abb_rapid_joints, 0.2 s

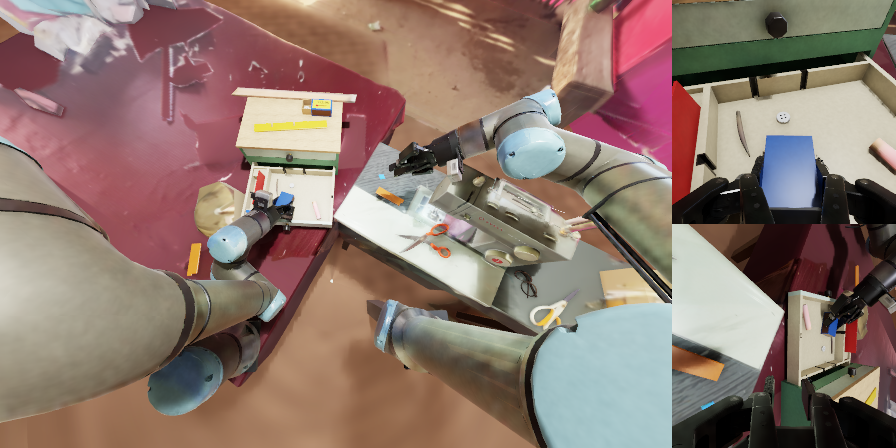R joints 64 -85 113 -99 -49 -28, 503 -202 186, 6 70 -71, 5 71 71, 30. L joints 49 -63 153 -222 -75 165, 468 168 36, 67 -23 -71, -33 -94 0, 49. Camera 180 -2 680, 30 -3 -95, -3 -100 2
T_ROB_R: MoveAbsJ [64.0,-85.0,112.7,-98.9,-49.5,-27.6], vmax, fine, tool0;
T_ROB_R: g_MoveTo 29.6;
T_ROB_L: MoveAbsJ [49.4,-63.2,152.6,-222.4,-74.8,165.2], vmax, fine, tool0;
T_ROB_L: g_MoveTo 49.3;

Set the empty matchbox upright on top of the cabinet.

T_ROB_R: g_MoveTo 29.8;
T_ROB_L: MoveAbsJ [49.4,-63.8,152.6,-221.8,-74.8,165.2], vmax, fine, tool0;
T_ROB_L: g_MoveTo 49.0;
